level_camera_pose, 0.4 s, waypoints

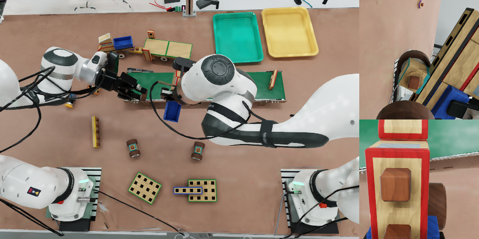R -47 718 308, -32 92 21, 93 35 -11, 53. L -172 739 345, 90 29 -31, 34 -93 13, 52. Camera 1024, -4 95 31, 100 4 0
R488679327468592521593535489053 L457685336590529469534407513052

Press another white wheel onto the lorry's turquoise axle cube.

R486681327468593519593535489012 L457686337590529468534407513012
